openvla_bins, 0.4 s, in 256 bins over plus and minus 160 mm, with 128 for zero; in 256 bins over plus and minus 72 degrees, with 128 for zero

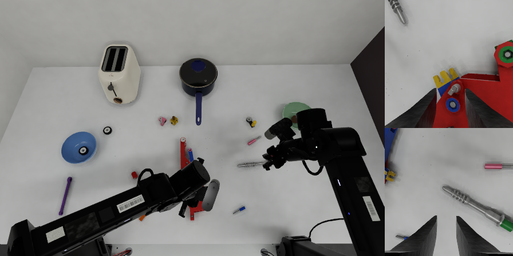R 232 83 668, -36 22 91, 81 -41 42, 19. L 28 181 687, 42 16 89, -35 94 -1, 25. Camera 805, -1 -44 -90

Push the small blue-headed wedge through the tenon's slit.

154 153 119 138 149 145 53 179 171 122 96 132 85 69
